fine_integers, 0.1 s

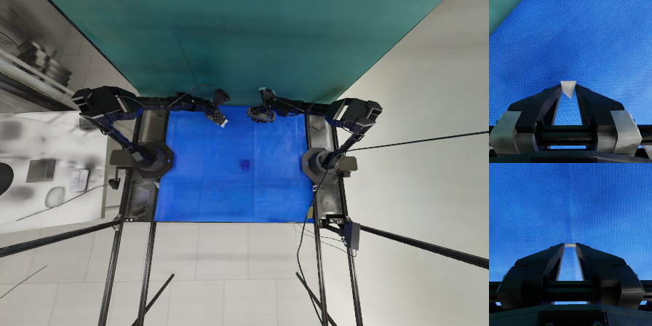R 255 -97 45, 14 20 -97, -8 -97 -21, 12. L 249 119 42, 19 -25 -95, -66 -75 6, 14. Camera -163 2 786, 21 -4 -98, 2 -100 5
25459,-9657,4450,-29265,1447,-1969,1154,24929,11880,4198,27621,-10303,3996,1367

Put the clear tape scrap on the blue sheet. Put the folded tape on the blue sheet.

25447,-8181,2758,-29073,1185,-2172,442,25139,10998,2830,27438,-10310,4178,720
